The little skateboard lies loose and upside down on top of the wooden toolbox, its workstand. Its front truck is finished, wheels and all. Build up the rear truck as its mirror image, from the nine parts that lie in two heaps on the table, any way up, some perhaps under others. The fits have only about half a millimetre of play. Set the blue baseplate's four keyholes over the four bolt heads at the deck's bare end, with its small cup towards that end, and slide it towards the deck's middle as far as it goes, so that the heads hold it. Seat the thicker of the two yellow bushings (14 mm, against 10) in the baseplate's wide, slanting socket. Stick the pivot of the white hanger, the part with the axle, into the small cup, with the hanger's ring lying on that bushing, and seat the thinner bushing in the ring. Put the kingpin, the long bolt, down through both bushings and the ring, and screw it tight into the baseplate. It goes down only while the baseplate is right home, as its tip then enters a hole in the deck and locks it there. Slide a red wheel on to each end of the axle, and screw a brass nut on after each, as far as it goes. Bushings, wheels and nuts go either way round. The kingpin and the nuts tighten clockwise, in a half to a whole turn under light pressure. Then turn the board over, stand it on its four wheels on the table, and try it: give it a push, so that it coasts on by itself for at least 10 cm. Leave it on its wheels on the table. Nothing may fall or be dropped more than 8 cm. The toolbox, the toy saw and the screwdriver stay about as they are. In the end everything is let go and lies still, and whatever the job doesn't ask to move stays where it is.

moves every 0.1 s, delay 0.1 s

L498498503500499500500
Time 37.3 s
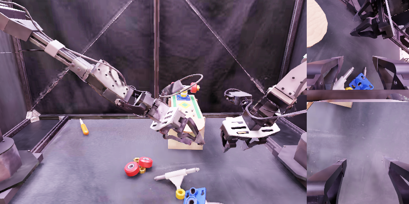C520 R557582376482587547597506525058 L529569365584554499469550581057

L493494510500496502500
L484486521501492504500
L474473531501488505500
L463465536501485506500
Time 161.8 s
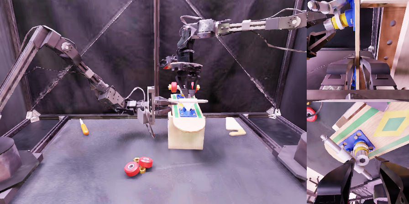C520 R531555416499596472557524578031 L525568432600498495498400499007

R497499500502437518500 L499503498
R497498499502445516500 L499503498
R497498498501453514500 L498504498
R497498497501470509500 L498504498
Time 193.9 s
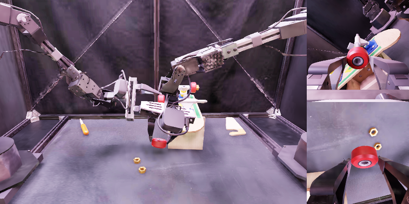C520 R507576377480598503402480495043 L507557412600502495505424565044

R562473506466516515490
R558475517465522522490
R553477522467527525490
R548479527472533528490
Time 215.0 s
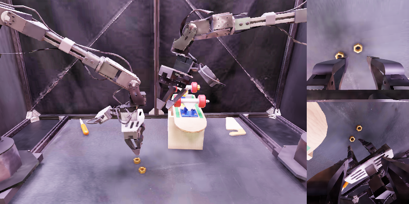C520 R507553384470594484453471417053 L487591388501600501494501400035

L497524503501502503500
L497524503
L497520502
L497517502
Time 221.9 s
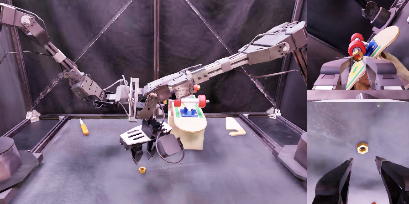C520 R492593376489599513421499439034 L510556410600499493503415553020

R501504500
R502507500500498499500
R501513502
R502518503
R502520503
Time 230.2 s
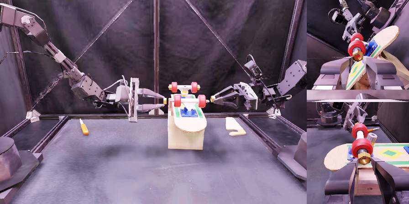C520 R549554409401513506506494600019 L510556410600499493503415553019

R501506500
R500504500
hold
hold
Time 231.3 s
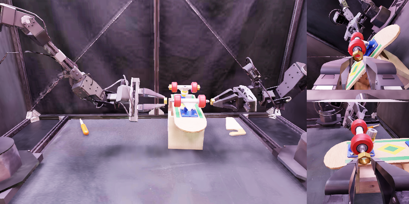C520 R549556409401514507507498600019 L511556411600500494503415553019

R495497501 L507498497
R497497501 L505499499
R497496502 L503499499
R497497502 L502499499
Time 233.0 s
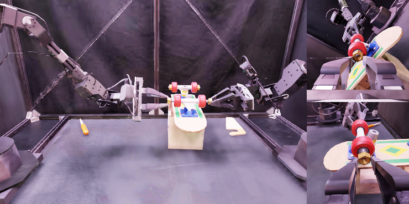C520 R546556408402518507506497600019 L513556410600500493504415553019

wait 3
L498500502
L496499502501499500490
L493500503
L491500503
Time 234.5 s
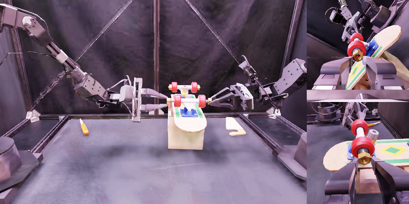C520 R546556409402519507506497600019 L513557410600500494503415553019

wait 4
R500500499503500500507 L500499500497500500507
R500501499507500500500 L500499500494500501500
R498502500514500499500 L502499500489500501500
R497504499518501498500 L503498501485500501500
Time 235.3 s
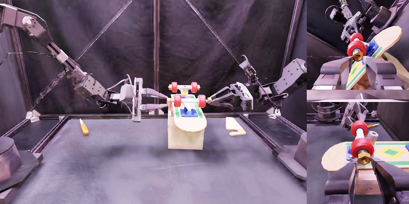C520 R546555409402518508506490599019 L513557411600500494504418557020

R497505498520501497500 L505499500482500501500
R497505499520501497500 L505500499480500502500
R498504498515501498500 L506500499480501502500
R499503499510501499500 L506500498482501502500
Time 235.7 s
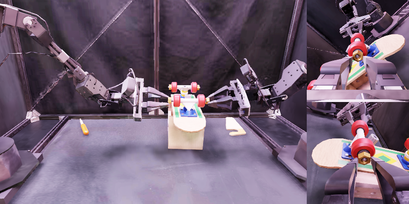C520 R544556409402517513506464593019 L514556411600500495504432574020

R501504498504501499500 L505499498487501501500
R501503498 L504500499491500501500
R500503497 L503499498495501500500
R500503496 L503500496
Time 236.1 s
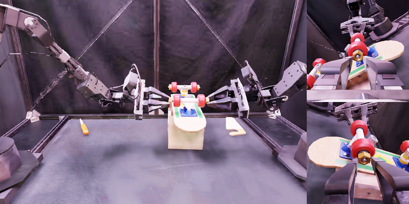C520 R544556410403517515507458590019 L515556411600501495504444583020

R500503497 L503499497
R500503497 L503499497
R500503496 L503500497
R500503496 L503499497
R500502497 L503500497
R499503496 L503499497
R500503497 L503499497
R500503497 L503500497
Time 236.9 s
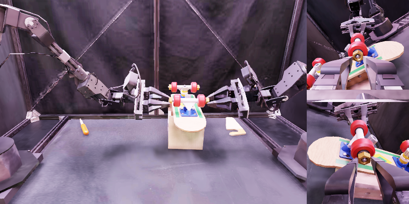C520 R544556410403517515507458590019 L515556411600501495504445584020

R500502497 L503499497
R500502497 L503499497
R500502497 L503500497
R500501498 L503499496
R499501498 L502499497
R499501498 L503500497
R500502497 L503500497
R499501498 L503499497
R499501499499499500500 L502499498502500500500
R500500501497499500500 L500501499504500499500
R499500501486499501500 L501502499517500498500
R499499504476499502500 L501501498529501497500
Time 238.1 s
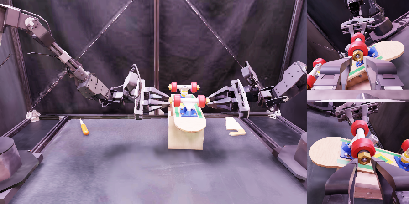C520 R544556409403517514507462592019 L515556411600500495504441581020

R499499504463499503500 L501501497543500496500
R499499503454499504500 L501501497551500495500
R499499503448499505500 L500502496555500495500
R499499503445499505500 L501502495555500495500
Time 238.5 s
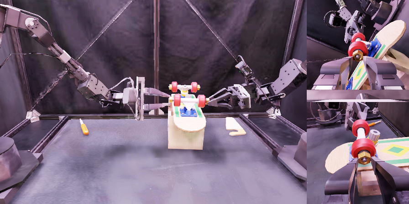C520 R544556409402518505507512599019 L515556412600500494502406535020

R499499502442499505500 L501503494555500495500
R499499502441499505500 L501504493555501495500
R499499502441499506500 L501504494555501495500
R499499502441499506500 L501504493555500495500
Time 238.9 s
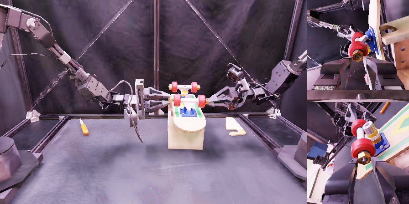C520 R544555409401512492504578562019 L515556413600500494497408461020

R499499502441499506500 L501504494556500495500
R499499502441499506500 L500505495556500496500
R499499502441499506500 L500506496556500496500
R499499501441499505500 L501505496557500496500
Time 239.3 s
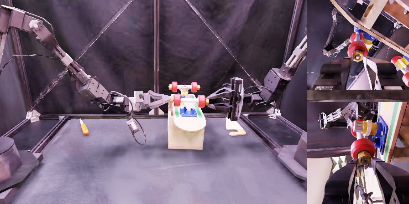C520 R544555409401497487499599487019 L515555413600500494495459409020

R499499500441500505500 L501506497557500496500
R499499500440500505500 L501504497558500495500
R499501500440501505500 L501505498559500495500
R499501500440501505500 L501506499559500496500
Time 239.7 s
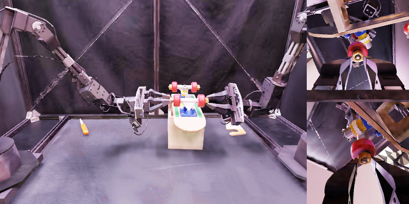C520 R544554410402484493496561421019 L515554413600500494495532405020

R499501500439501505500 L502505500559500496500
R500500500439501505500 L502506500559500496500
R500501499440501504500 L502504500560500496500
R500500499440501504500 L502503500560499495500
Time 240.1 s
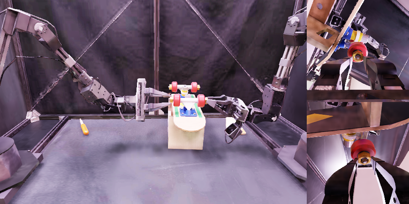C520 R543555411402479507496486401019 L516554412600500495497589454020

R499499499442500505500 L502502499561499495500
R499500499443500504500 L502502500561499495500
R499501498443500504500 L502501499561500495500
R499501497443500504500 L502501499561500496500
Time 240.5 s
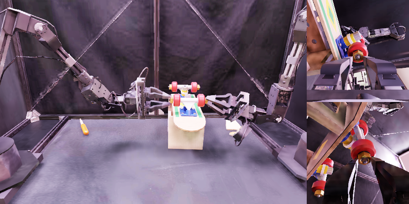C520 R543555412403486521498421438020 L516554412600500496502596528020

R499502497445499504500 L502501498561500496500
R499501497445499504500 L501501497561500496500
R500501498447499504507 L502500496559500495500
R500500498450500504500 L501499497557500495500
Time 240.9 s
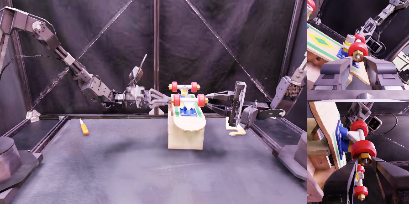C520 R543556412403497526502400496021 L516555411600500496504557582020

R500500501457500503500 L501499497549500496500
R500501501462499502500 L500500496542500497500
R500500502473499502500 L500498496531501498500
R500500502481500501500 L499500496521501499500
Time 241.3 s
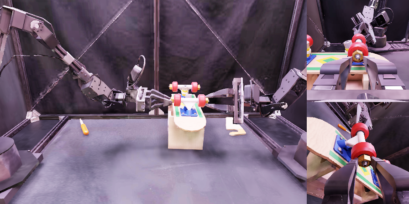C520 R543556410403508522506417555020 L517556412600500496504494600021

R500501502490500499500 L499499495512501500507
R499500502496500499500 L499499495506501500500
R500501502 L499499494503501500500
R500501502 L499499495
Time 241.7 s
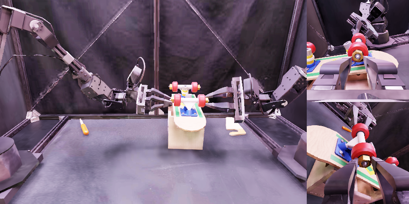C520 R543556410403511521506424565020 L517556412600500496504482598021

R500501502 L499498494
R500501502 L499499495
R500501502 L499499495
R500501502 L499498496
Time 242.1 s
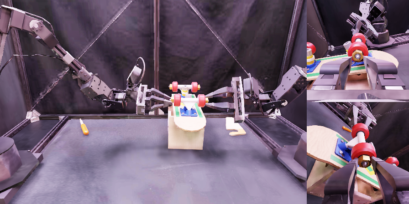C520 R543556410403511521505424565020 L517556412600500496504481598021

L500499496
R500501502 L500499496
R501501502 L500499496
R501501502 L501498498
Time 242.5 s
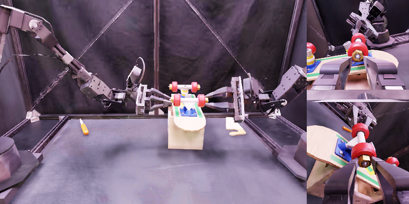C520 R543556410403511520505424565020 L516556412600500496504480598021

L501498498
L501498498
L500500498
L500500498
L501499498
hold
L500500498
hold
L501499498
hold
R500500500500500500514 L500499500500500500514
R500500501500500500514 L499500501500500500514
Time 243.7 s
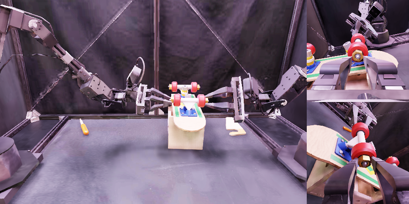C520 R543556410403512520505425565023 L516556411600500495505480598024

R500499500500500501509 L499499503500499500509
R499496499 L497501509
R503496498 L493502511499497501500
R508498497 L489503512499497501500
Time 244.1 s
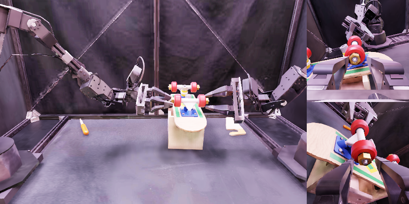C520 R543557411403512521505425566034 L517555409600500493507479598035

R518498497 L479503514498497501500
R526499496501499500500 L470502517497496501500
R528495495508493499500 L468504521486496503500
R527492493514487500500 L470504527475496504500
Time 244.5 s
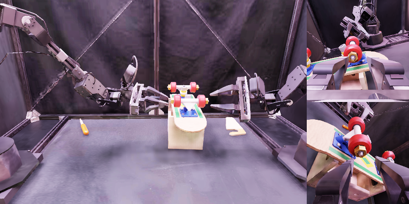C520 R549555411402511519504423564034 L511554407600499491509482598035

R523485489525476500500 L479509537458495506500
R519478488535468500500 L487513543447495507500
R518474486542462500500 L496521547441495508500
R519472486545460499500 L502527551439495509500
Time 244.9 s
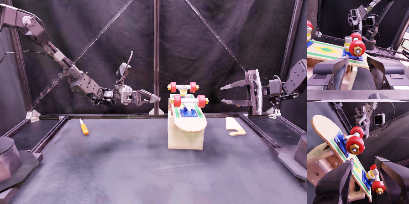C520 R557549409400508495491406533034 L506554412600499490509535593035

R520469485547459499500 L508531552439496509500
R520467485549460499500 L511532552439496508500
R521465486549461498524 L515528546445496507500
R522463486550462498524 L517525540451495507500
